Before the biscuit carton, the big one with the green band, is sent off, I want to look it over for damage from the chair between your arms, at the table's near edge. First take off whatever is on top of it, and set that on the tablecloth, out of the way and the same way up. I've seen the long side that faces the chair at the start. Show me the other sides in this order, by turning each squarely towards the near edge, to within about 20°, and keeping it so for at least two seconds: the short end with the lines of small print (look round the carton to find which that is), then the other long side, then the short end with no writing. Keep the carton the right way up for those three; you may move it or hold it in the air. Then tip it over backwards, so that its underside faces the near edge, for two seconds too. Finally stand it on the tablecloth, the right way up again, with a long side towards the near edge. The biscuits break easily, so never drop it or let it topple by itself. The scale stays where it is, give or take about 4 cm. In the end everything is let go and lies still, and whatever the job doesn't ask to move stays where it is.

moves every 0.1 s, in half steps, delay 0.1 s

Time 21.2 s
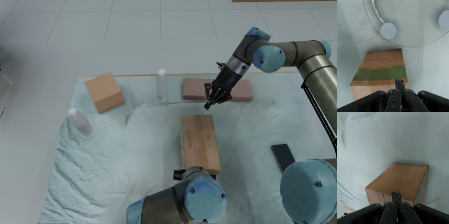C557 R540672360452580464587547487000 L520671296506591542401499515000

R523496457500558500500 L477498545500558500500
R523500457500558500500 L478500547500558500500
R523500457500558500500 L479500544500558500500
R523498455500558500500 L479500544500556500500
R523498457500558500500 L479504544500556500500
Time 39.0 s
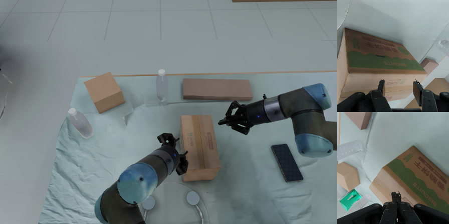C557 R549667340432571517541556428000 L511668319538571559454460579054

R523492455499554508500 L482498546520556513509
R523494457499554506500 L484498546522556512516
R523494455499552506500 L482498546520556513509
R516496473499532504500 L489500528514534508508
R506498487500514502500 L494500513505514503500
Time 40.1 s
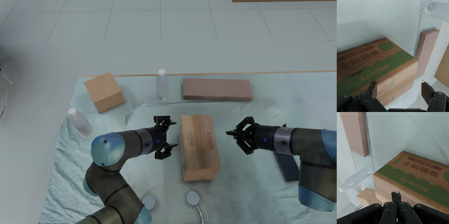C557 R555665330442567546503558418000 L507667330556567549497443582074

R492578501 L506580499
R492590501498498500500 L506592501
R492596501 L506598501
R492590501 L506592501
R492580501 L506582499
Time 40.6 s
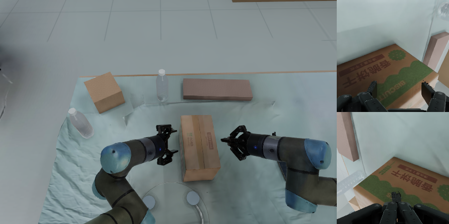C557 R553683330441567544503557418000 L508685330556567549497443582074

R492574501 L504574499500498500500
R490560500 L508562499
R486550498 L512552500
R478530500 L522532500
R473516499 L527516501
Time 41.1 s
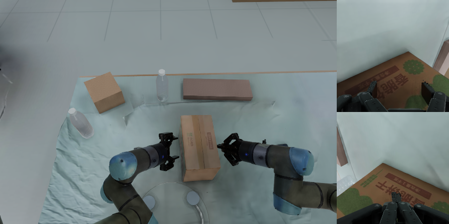C557 R551697330441567544503557418000 L510700330555567549496443582074

R473502497 L528500497
R481498495 L521496494
R489498498 L513496494
R491498497 L509496494
R494498499 L508496497
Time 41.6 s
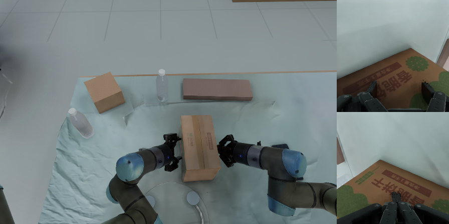C557 R547699330442568545503557418000 L514701330555567550496443582074

R496498499 L506496497
R496498499 L506496497
R496498499 L506496497
R496498501 L506496497
R496498501 L506496497
R496498499 L506496497
R496498499 L506496497
R496498499 L506496497
R496498499 L506496497
R496498499 L506496497
R496482499494498501500 L505480495494500499500
R496466499488498502500 L507464495487502498500
R496444499474498501500 L507440495473502497500
R496432501464500500500 L508430497463502496500
R496434503451500498500 L508434497451500496500
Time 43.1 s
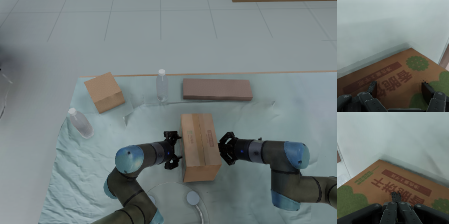C557 R547693329441573536503547412000 L514695329555573542497452588074

R496448501447500499500 L507446495444502496500
R494460501443500500500 L507458495440502494500
R494464499443500500500 L507460495440502494500
R494474501441500498500 L507470495440500496500
R496482499441500498500 L507478493440502496500
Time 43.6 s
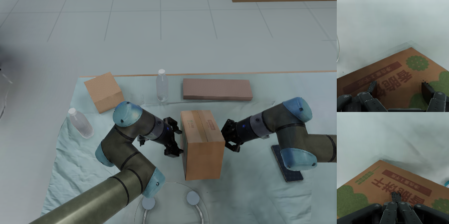C557 R547683330443582502503505400000 L514686329556582506496495600074

R496488499441500498500 L507486495440500496500
R496492499441500500500 L507488495440500496500
R494498499441500500500 L505494495440500496500
R494502499441500500500 L505496493440500496500
R494504499441500498500 L505500493442500496500
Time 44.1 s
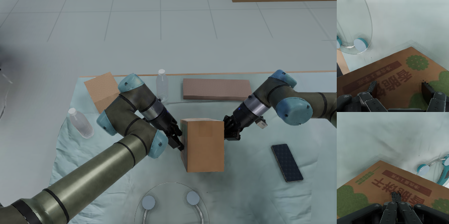C557 R547682329444575464503459409000 L515684327558575468496542591074

R494504501441500498500 L505498495440500496500
R494504501441500498500 L505498495440500496500
R494506499441500498500 L505498495440500496500
R494504499462500501500 L506498497463500496500
R494502501484500501500 L506496499485500497500
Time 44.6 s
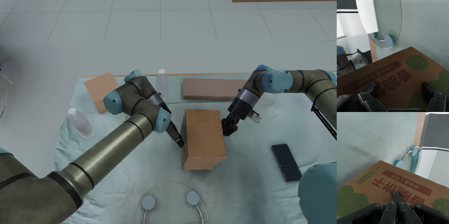C557 R547683329445552434502422437000 L514685326559552438497578563074

R494498501 L506494499
R494498501 L506494499
R494496501 L506492499
R494496501 L506492499
R494496501 L506492499
R494496501 L506492499
R494496501 L506492499
R494496501 L506492499
R494496501 L506492499
R494496501 L506492499
R494496501 L506494499
R494496501 L506494499
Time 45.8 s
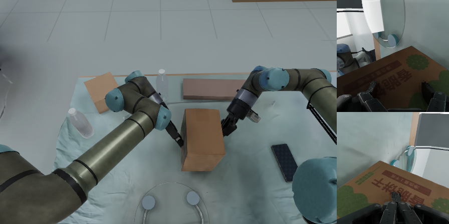C557 R547683329445549432502420440000 L515685326559550436497580560074

R494496501 L506494499
R494496501 L506494499
R494496501 L506494499
R494496501 L506494499
R494496501 L506494499
